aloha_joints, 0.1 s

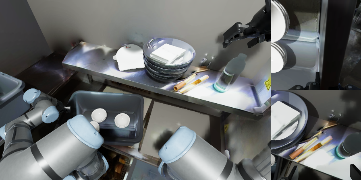R joints 45 -101 42 -52 -69 -43, 374 -356 733, 50 0 -87, 2 -100 1, 87. L joints -42 -82 -125 -55 69 225, 449 465 174, 34 -15 -93, 1 99 -16, 10. Camera -91 1 974, 69 0 -72, 2 -100 2
[-0.730, -1.439, -2.190, -0.966, 1.206, 3.936, 0.12, 0.778, -1.770, 0.727, -0.907, -1.203, -0.746, 0.99]

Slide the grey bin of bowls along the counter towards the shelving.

[-0.713, -1.448, -2.179, -0.969, 1.201, 3.952, 0.00, 0.778, -1.770, 0.727, -0.907, -1.203, -0.746, 0.99]
